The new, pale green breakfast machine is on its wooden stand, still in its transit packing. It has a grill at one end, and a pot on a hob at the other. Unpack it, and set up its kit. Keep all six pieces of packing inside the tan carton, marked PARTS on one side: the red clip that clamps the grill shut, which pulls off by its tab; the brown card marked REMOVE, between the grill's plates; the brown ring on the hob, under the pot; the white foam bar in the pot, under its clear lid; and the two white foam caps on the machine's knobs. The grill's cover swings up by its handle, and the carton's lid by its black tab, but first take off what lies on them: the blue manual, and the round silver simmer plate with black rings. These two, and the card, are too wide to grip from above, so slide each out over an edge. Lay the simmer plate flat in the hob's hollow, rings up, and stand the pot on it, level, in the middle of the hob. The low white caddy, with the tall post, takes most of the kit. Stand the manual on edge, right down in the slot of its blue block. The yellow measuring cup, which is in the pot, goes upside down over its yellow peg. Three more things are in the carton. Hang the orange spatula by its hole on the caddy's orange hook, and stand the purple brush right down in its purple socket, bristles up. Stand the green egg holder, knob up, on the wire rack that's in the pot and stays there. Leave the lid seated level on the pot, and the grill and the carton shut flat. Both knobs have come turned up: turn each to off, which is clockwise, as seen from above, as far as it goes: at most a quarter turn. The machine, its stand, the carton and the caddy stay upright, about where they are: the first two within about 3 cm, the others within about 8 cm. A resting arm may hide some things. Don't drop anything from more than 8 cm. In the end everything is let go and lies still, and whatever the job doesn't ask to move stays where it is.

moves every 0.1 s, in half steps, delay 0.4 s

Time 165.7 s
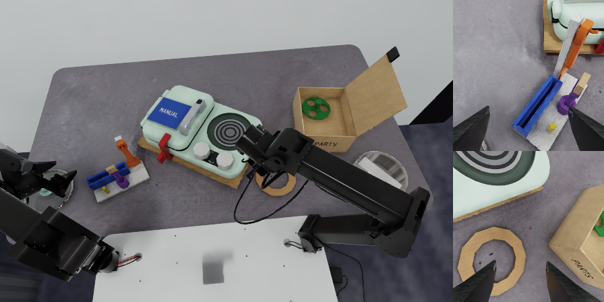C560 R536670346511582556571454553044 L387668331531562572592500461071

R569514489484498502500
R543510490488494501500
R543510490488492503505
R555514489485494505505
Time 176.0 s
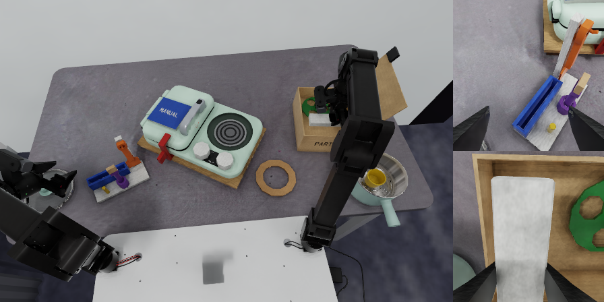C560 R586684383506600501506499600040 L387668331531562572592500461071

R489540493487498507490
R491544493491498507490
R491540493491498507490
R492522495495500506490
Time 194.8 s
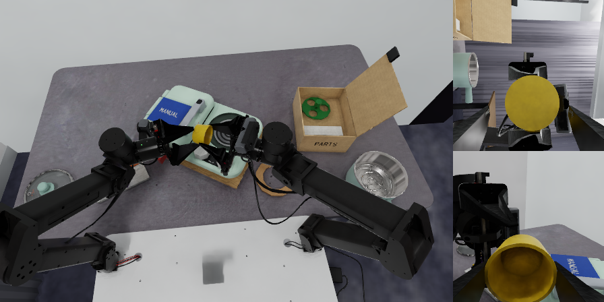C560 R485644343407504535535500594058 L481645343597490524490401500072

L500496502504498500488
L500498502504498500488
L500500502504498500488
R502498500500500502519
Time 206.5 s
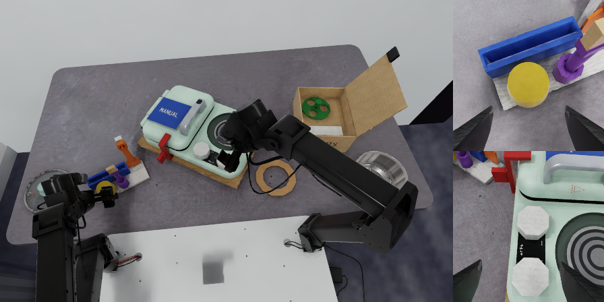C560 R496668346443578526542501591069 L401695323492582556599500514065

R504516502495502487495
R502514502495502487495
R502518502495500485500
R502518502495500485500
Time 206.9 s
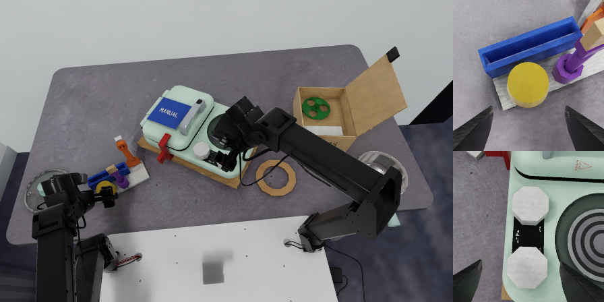C560 R496673347454586522543500590069 L401695323492582556599500514065

R502518502495502485500
R502518502495502485500
R502512500495502489500
R502506500
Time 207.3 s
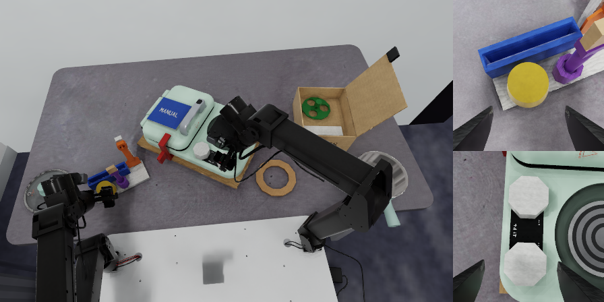C560 R496675348461590519544500590064 L401695323492582556599500514065

hold
hold
hold
R502532500
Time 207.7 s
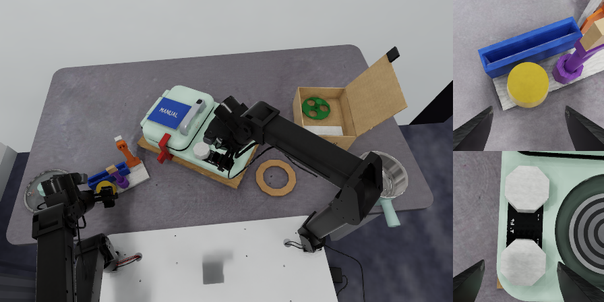C560 R496677348467593517544499590064 L401695323492582556599500514065

R502560502
R502556504
R497538508
R495534506
R498522504502500502474
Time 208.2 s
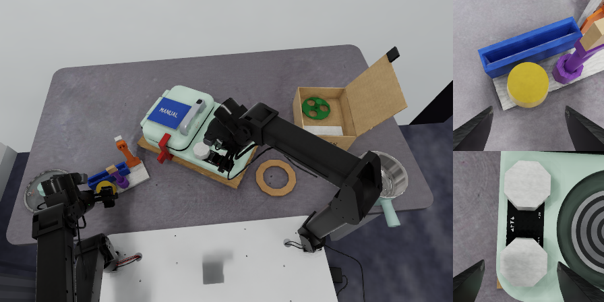C560 R497683347468593516544500590064 L401695323492582556599500514065

R498508502502500502474
R498502502502498502486
R500502500502498500489
R500500500500500500489
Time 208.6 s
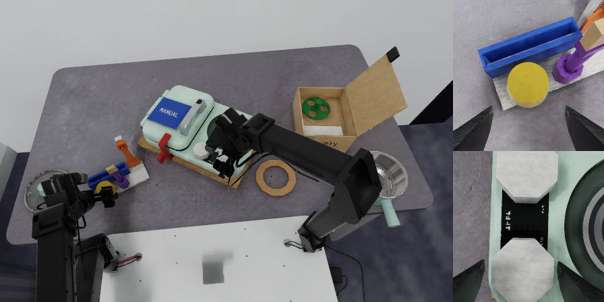C560 R497690348468593517544499590052 L401695323492582556599500514065

R500502500500500500489
R500482500
R500464500
R500440500
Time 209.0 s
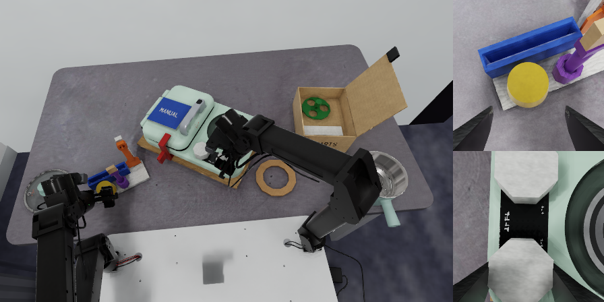C560 R497690348467593517544499590050 L401695323492582556599500514065

R502428498
R502452496
R505486494
R505504494
hold
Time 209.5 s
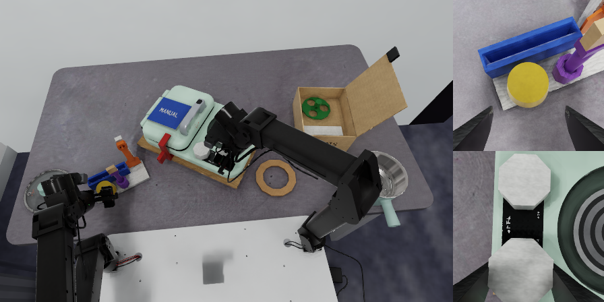C560 R496678349466592518545499590050 L401695323492582556599500514065

hold
R529502509500512500490
R556504519500524500490
R554502523500526500490
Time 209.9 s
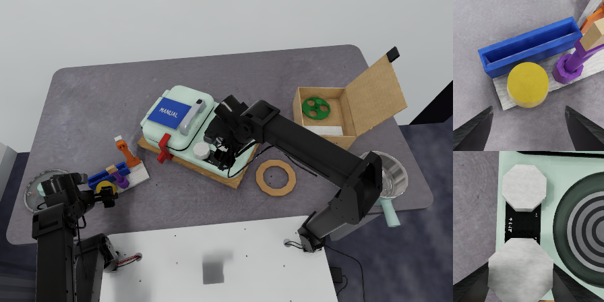C560 R497677348467593518544499590050 L401695323492582556599500514065

R554502523500526500490
R562502524500530500490
R554500521502526500490
R556500521502528500490
R564502524500532502490
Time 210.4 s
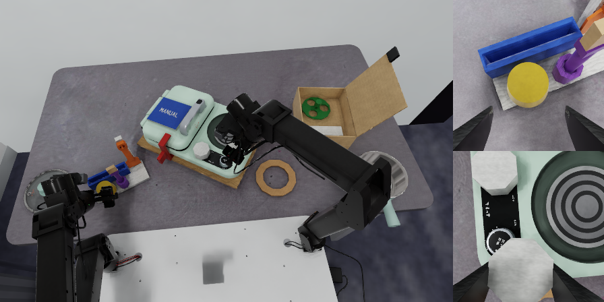C560 R507678352470593522557499582050 L401695323492582556599500514065

R554502523500526500490
R554502523500526500490
R562502524500530500490
R556500519502526500490
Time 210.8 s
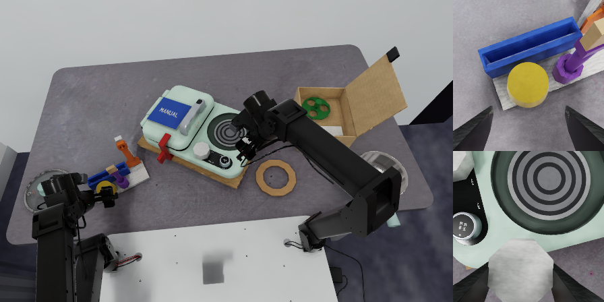C560 R519678357475593527572499569050 L401695323492582556599500514065

R554502519502526500490
R564502524500530502490
R554500523500526500490
R554500523502526500490
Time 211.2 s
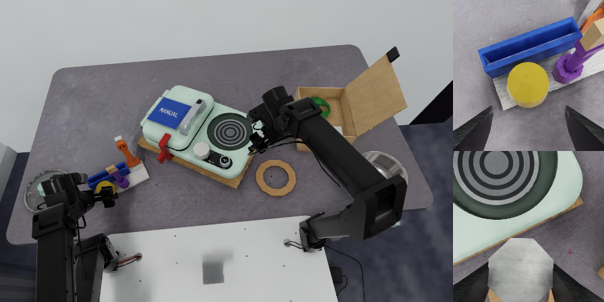C560 R530679361480593531583499556050 L401695323492582556599500514065

R562500526502530500490
R556500523502526500490
R556502523500526500490
R564500528502530500490
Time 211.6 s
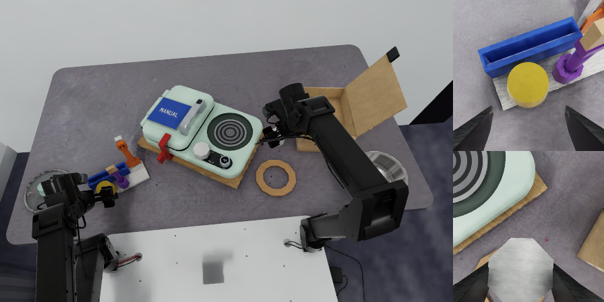C560 R540679365486593534591499541050 L401695323492582556599500514065

R554498523502526500490
R554498523502526500490
R564498528502530500490
R556498523502528500490
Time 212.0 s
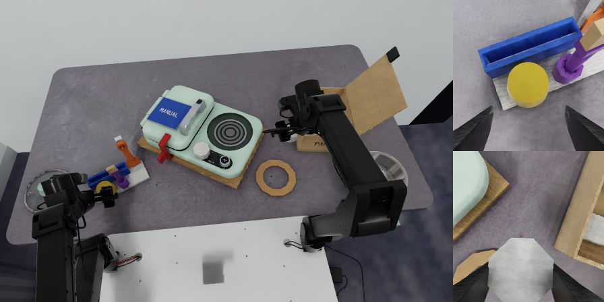C560 R554680370494593536598499521050 L401695323492582556599500514065

R556498523502528500490
R564498526502530500490
R556500523502526500490
R558500524502528500490
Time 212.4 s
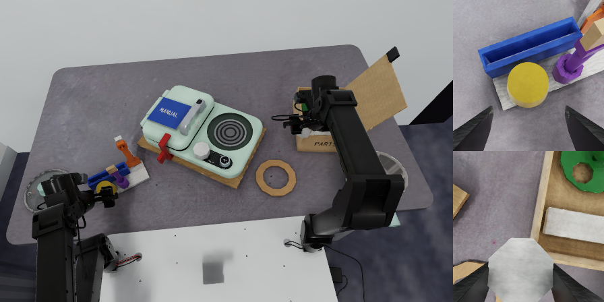C560 R563680373499593537600499505050 L401695323492582556599500514065

R566498528502532500490
R556498523502526500490
R558500524502526498490
R566504526502530498490
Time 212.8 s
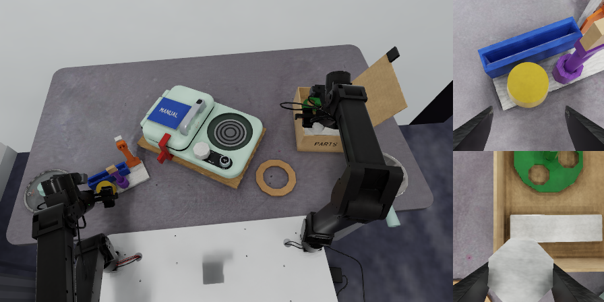C560 R574680378505593536599499488050 L401695323492582556599500514065

R558504522502528498490
R539530514502520500490
R527554513502514500490
R525566510500512500490
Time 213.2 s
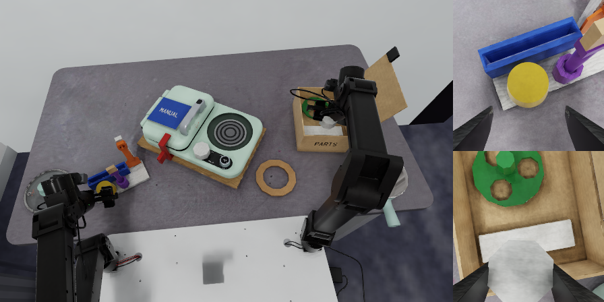C560 R586680382511593535595499470050 L401695323492582556599500514065

R517558510502506498490
R509552507
R505534507
R503516506
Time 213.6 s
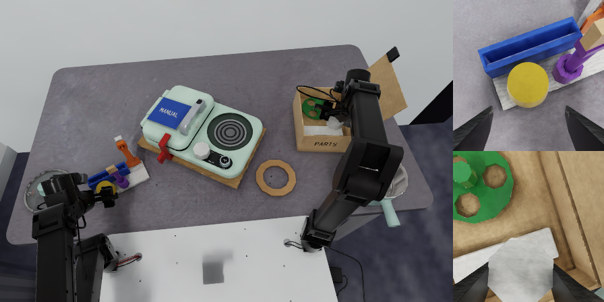C560 R592689384514593533592500461050 L401695323492582556599500514065

R504504504502502498514
R502502500500502498514
R502500500500502498510
hold
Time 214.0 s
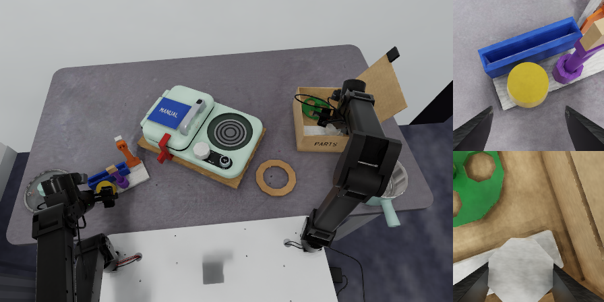C560 R592696385515593534592500460051 L401695323492582556599500514065

R502476500
R502452500
R502436500
R500436496
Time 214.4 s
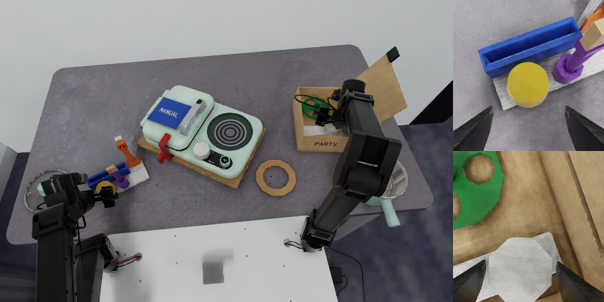C560 R592696385515593534591500460062 L401695323492582556599500514065

R501464494
R501488494
R500502496
R502500498
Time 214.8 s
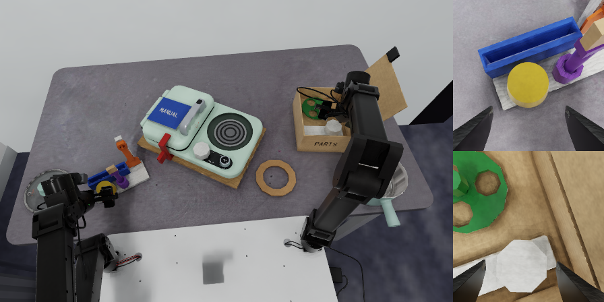C560 R593684386516592535591500460062 L401695323492582556599500514065

hold
hold
R473498493498496500500
R443498487496490500500
